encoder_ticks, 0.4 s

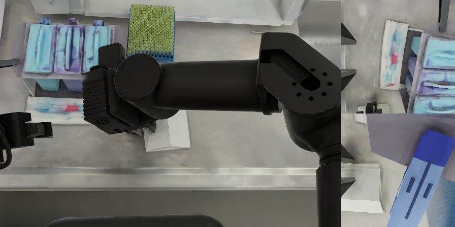R joints -86 -8 114 -85 -169 15 -85, 388 -16 27, 3 -37 -93, 10 -92 37, 21. L joints -72 78 -86 -135 147 21 58, 344 184 128, 28 -27 -92, 6 -95 30, 38. Camera 124 -4 850, 34 -8 -94, -2 -100 8
1068,1954,3342,1077,124,2221,1077,21,1231,2938,1070,508,3720,2288,2709,38

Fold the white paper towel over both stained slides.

1035,1932,3317,1023,100,2206,1056,60,1231,2938,1070,508,3720,2288,2709,37
